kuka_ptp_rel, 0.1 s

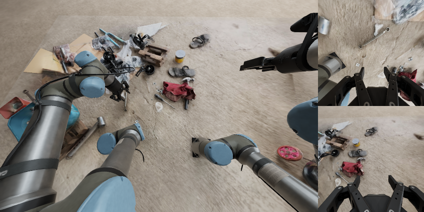R joints -72 -53 -110 -79 83 16, 370 -369 432, 49 0 -87, 0 -100 0, 87. L joints -65 -67 -128 -85 82 -40, 312 270 183, -8 -18 -98, 91 -41 0, 64. Camera 74 -1 760, 30 5 -95, 7 -100 -3

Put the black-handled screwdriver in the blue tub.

L: PTP_REL {A1 -4.40, A2 -3.31, A3 1.14, A4 2.45, A5 -0.89, A6 -3.04}
L: GRIP(64.0)
